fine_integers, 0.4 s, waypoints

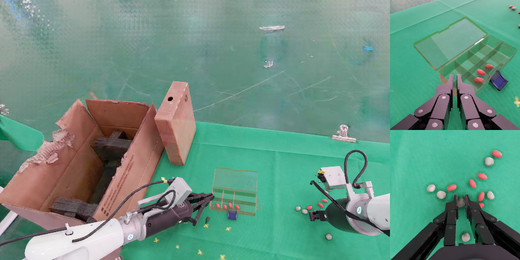R 547 -172 13, 36 10 -93, 26 -97 0, 12. L 532 140 40, 64 -57 -52, -67 -75 0, 4. Camera 227 28 725, 62 24 -75, 22 -97 -12
54735,-17229,1300,-30093,-3960,-5854,1195,53240,13979,4044,23034,-8799,13022,438

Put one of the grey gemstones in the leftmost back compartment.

53620,-15950,3572,-30090,-4025,-5816,0,52898,14122,3459,23148,-8867,12868,327
